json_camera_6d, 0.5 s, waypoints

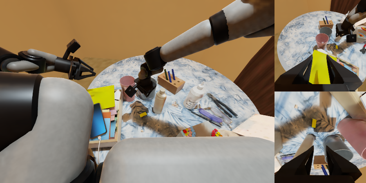R 45 12 523, 8 64 77, -62 -57 54, 36. L -219 -96 445, 70 8 71, 53 60 -59, 42. Base. Camera 540, -2 -69 -72
{"right": {"position": [0.045, 0.012, 0.523], "rotation": [-0.783, 0.517, -0.346, -0.617, -0.573, 0.540], "gripper": 0.036}, "left": {"position": [-0.219, -0.096, 0.445], "rotation": [0.474, -0.793, -0.383, 0.533, 0.605, -0.591], "gripper": 0.042}, "base": [0.000, 0.000, 0.000]}

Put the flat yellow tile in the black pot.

{"right": {"position": [0.040, 0.091, 0.545], "rotation": [-0.889, 0.358, -0.285, -0.456, -0.643, 0.615], "gripper": 0.039}, "left": {"position": [-0.219, -0.096, 0.445], "rotation": [0.480, -0.787, -0.387, 0.531, 0.612, -0.586], "gripper": 0.041}, "base": [0.000, 0.000, 0.001]}
